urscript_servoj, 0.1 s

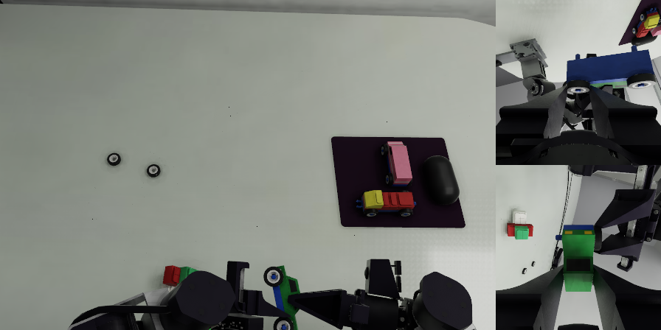R joints 25 57 11 38 -56 68, 160 -52 209, 14 99 -8, -24 12 96, 31. L joints -63 64 49 -23 13 28, 119 -30 225, 15 -79 -60, 97 -1 25, 27. Camera 23 16 885, 46 2 -89, 5 -100 1
servoj([0.4421, 1.0009, 0.1886, 0.6649, -0.9717, 1.1901]) # right
rq_move(165) # right
servoj([-1.1061, 1.1238, 0.8615, -0.4019, 0.2231, 0.4895]) # left
rq_move(177) # left

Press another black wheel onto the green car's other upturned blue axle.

servoj([0.4411, 1.0003, 0.1886, 0.6631, -0.9715, 1.1901]) # right
rq_move(206) # right
servoj([-1.0909, 1.1196, 0.8455, -0.3922, 0.2350, 0.4983]) # left
rq_move(140) # left
